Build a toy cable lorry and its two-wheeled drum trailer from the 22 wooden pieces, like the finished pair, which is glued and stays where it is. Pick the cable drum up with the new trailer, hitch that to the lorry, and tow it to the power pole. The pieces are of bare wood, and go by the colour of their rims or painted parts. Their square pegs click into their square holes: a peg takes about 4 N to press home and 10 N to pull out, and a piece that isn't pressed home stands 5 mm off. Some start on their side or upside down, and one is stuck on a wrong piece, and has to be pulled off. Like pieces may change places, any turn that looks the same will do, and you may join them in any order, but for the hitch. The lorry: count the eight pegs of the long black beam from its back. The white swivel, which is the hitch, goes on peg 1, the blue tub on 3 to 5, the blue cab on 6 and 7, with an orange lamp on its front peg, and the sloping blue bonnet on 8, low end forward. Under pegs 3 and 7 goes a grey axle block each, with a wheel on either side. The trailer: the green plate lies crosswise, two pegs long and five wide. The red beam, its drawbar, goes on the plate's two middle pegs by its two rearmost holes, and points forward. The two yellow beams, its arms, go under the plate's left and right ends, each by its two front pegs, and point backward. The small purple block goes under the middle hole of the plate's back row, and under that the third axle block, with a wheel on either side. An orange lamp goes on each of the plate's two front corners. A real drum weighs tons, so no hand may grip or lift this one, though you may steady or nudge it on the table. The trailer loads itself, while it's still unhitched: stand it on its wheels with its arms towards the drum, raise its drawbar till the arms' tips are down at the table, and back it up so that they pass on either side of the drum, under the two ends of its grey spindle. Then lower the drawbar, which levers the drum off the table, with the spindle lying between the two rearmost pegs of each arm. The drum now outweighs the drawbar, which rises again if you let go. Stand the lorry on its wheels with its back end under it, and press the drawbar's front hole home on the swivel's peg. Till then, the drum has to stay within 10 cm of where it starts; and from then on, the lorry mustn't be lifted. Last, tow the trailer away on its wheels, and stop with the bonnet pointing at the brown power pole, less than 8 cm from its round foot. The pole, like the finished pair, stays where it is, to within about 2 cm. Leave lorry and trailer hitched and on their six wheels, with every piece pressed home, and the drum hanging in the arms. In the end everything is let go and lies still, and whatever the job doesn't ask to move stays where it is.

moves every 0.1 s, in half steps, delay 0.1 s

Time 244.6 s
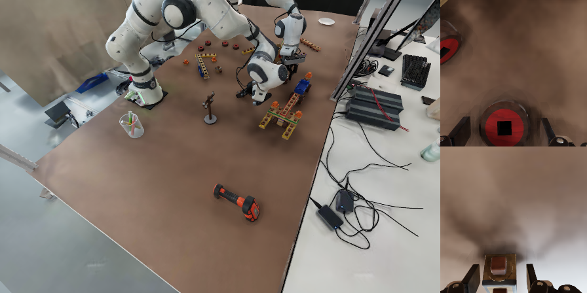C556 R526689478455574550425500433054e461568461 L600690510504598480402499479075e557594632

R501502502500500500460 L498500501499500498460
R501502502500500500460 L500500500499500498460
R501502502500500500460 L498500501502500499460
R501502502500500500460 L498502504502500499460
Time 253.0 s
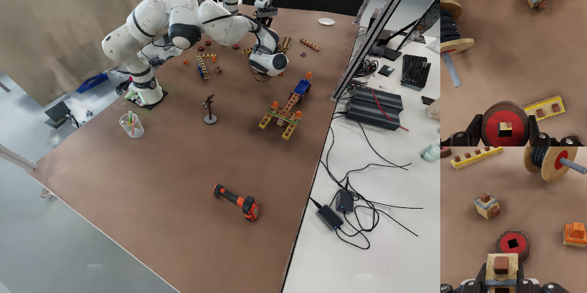C556 R570680515506568573599502489032e463576453 L565657596500600500402500479051e525524687

R507484505
R505486503
R503492500
hold
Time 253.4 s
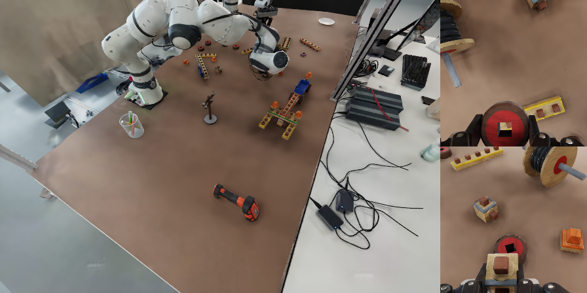C556 R571678516507568573600500491032e463576452 L565657596500600500402500479051e525524687

hold
hold
R496500501
R497498503
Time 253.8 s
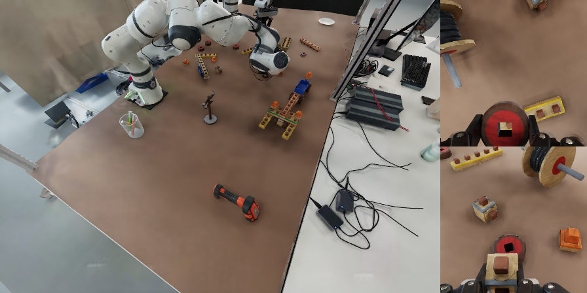C556 R571678515507567574600500491032e463576452 L566656596500600500402500479051e525524687

R497496503
R497496503
R497498500
hold
hold
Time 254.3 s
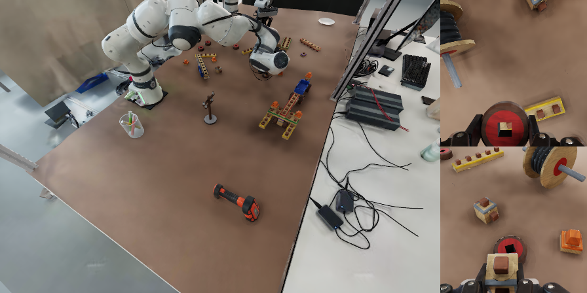C556 R571678516506567574600501491032e463577452 L566656596500600500402500479051e525524687

hold
R501500507500496500490
R502500514497490500490
R506500529497482500490
R512502542497476500490
R518506553499474498490
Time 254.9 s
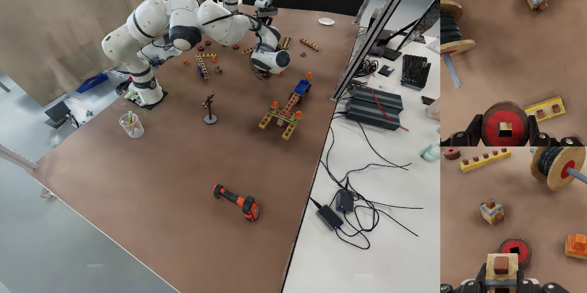C556 R570676518500567574600501499032e464578453 L566656596500600500402500479051e525524687

R521512553499474498490
R522516542499480498490
R523516533499484498490
R522514526499486498490
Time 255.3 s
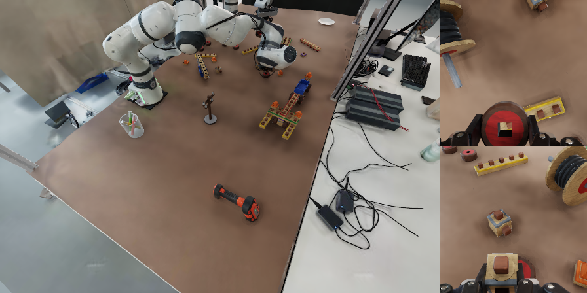C556 R570676524492567574599501511032e466584457 L566656596500600500402500479051e525524687

R521512525499488498490
R519512523499488498490
R518514521500490497490
R517516517499494498490
